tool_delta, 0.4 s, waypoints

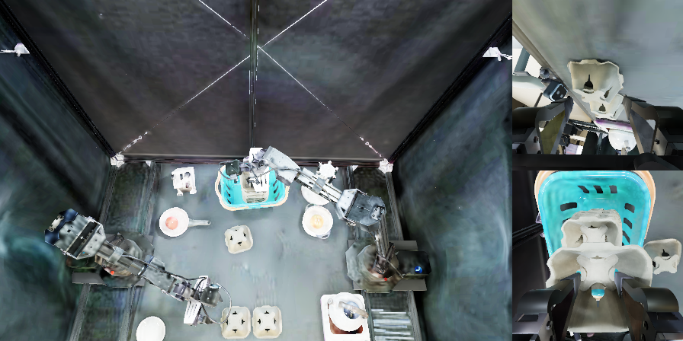R 13 1032 477, -19 97 12, 10 14 -98, 41. L -107 1172 51, 64 70 -31, 23 22 95, 60. Camera 1254, 2 90 44, 100 -2 0

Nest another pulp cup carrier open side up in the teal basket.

R512480527487518497520 L494496501500500500501
